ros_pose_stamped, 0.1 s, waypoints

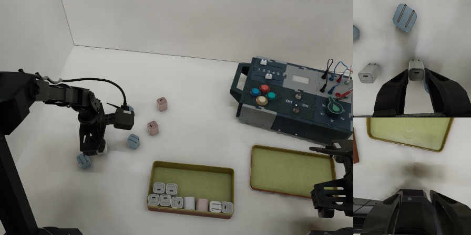R 105 -297 143, 0 0 -100, 1 -100 0, 52. L 330 266 42, -2 0 -100, -100 -6 2, 29. Camera -110 44 820, 57 0 -82, 0 -100 0
right_pose: {position: {x: 0.1055, y: -0.2972, z: 0.1426}, orientation: {x: 1.000, y: 0.005, z: -0.002, w: 0.002}}
right_gripper: {position: 0.0523}
left_pose: {position: {x: 0.3305, y: 0.2658, z: 0.0425}, orientation: {x: 0.728, y: -0.685, z: -0.007, w: 0.007}}
left_gripper: {position: 0.0292}

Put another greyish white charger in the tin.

right_pose: {position: {x: 0.1054, y: -0.2969, z: 0.1431}, orientation: {x: 1.000, y: 0.004, z: -0.001, w: 0.001}}
right_gripper: {position: 0.0519}
left_pose: {position: {x: 0.3328, y: 0.2619, z: 0.0709}, orientation: {x: 0.728, y: -0.686, z: -0.001, w: 0.003}}
left_gripper: {position: 0.0147}
